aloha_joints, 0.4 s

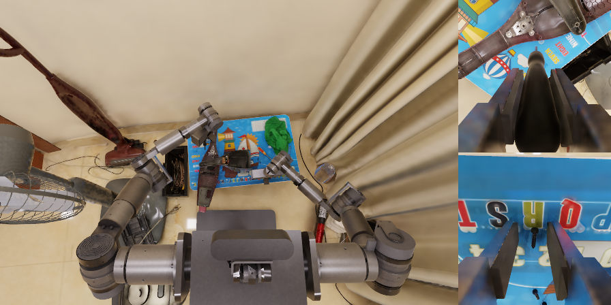R joints 131 -83 -144 -68 31 85 -142, 401 -147 14, 14 1 -99, -11 99 0, 19. L joints -137 -96 152 -65 -37 100 68, 538 156 219, -4 8 -100, -81 58 8, 17. Camera 56 42 1448, 32 0 -95, -1 -100 0
[-2.394, -1.684, 2.653, -1.135, -0.651, 1.748, 1.187, 0.22, 2.294, -1.453, -2.518, -1.192, 0.539, 1.479, -2.472, 0.24]

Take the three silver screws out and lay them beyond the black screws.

[-2.394, -1.684, 2.653, -1.135, -0.651, 1.748, 1.187, 0.00, 2.292, -1.453, -2.517, -1.189, 0.538, 1.477, -2.473, 0.00]
